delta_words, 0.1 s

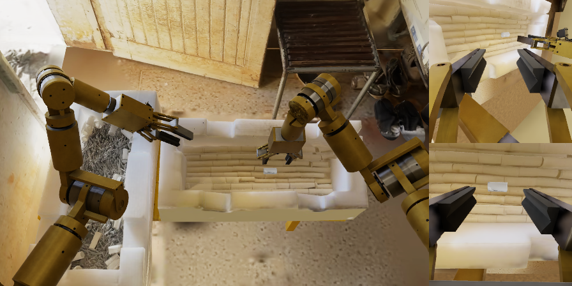R 203 1107 516, 1 99 13, 100 -1 0, 59. L -76 967 517, 71 70 0, 70 -71 -2, 41. Camera 1099, 1 89 46, 100 -1 0

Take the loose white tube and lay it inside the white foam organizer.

R left 2 up 18 near 1 tipaway 0 open 1 L right 0 open 1
